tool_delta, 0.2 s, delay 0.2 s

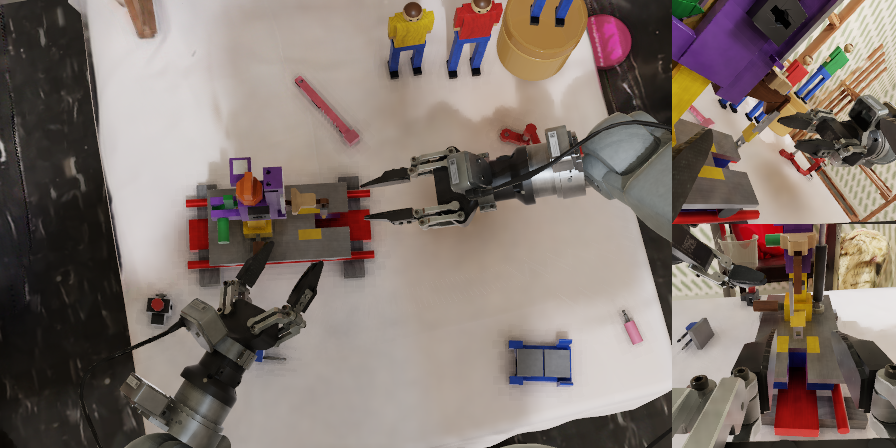R 42 1247 338, -96 25 -10, -11 -1 99, 38. L -44 1217 271, 53 -3 85, 56 -74 -38, 99. Camera 1359, 0 97 24, 100 0 0

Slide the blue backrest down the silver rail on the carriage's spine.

R449517484502478514513 L500500500500500500499
